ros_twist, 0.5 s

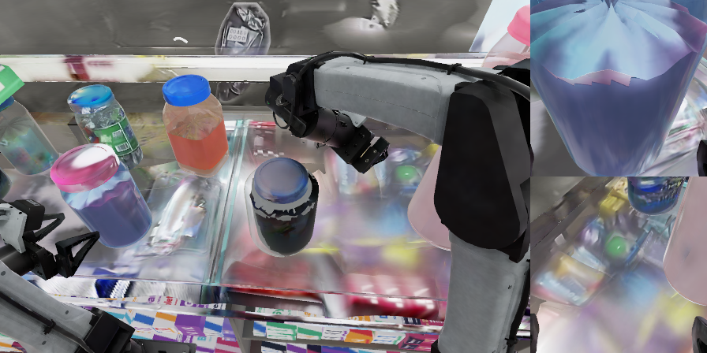R 377 -149 198, 48 -66 -58, -84 -54 -7, 97. L 197 406 111, 87 -35 -33, -37 -93 0, 98. Camera -82 -5 568, 68 9 -72, 8 -100 -4

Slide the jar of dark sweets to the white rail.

right_twist: {linear: {x: -0.083, y: 0.086, z: 0.037}, angular: {x: 0.16, y: 0.04, z: 0.26}}
right_gripper: {position: 0.098}
left_twist: {linear: {x: 0.000, y: 0.000, z: 0.000}, angular: {x: 0.00, y: 0.00, z: 0.00}}
left_gripper: {position: 0.098}
